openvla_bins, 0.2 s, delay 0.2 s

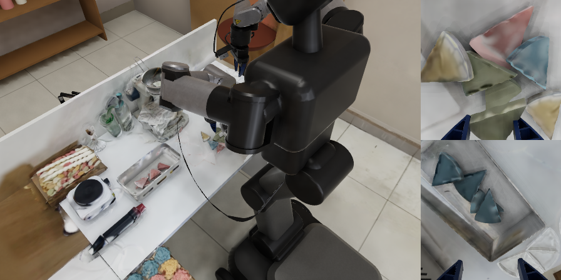R 135 -327 1358, 0 64 77, -29 -74 61, 42. L 37 -49 1258, 1 64 77, -94 27 -21, 31. Camera 1011, 0 -63 -77

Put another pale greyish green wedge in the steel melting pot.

128 128 128 128 128 128 104 128 127 127 129 128 128 68
